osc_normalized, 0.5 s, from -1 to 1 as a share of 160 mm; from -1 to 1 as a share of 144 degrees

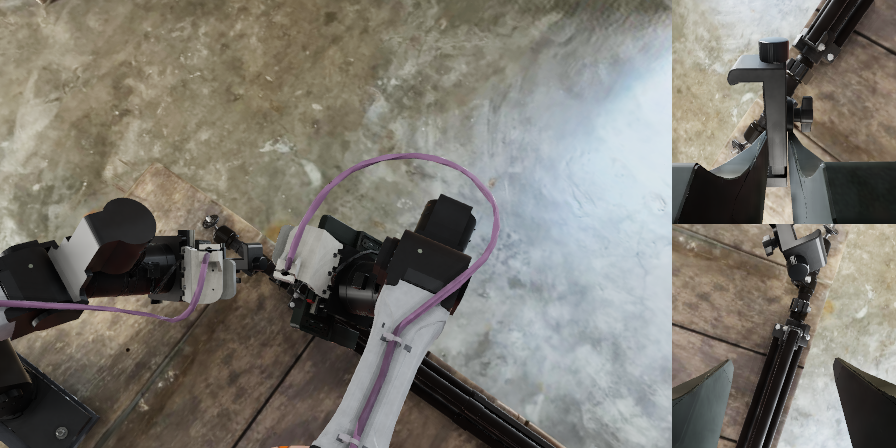R 319 -45 183, -21 74 -64, 94 33 8, 76. L 276 84 140, 61 -51 -60, -77 -57 -30, 13. Camera 142 -196 1143, 25 18 -95, 58 -81 0

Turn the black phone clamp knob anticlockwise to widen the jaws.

[-0.036, -0.550, -0.328, -0.173, 0.014, -0.054, -0.76, -0.208, 0.100, -0.313, 0.036, 0.161, 0.138, 1.00]
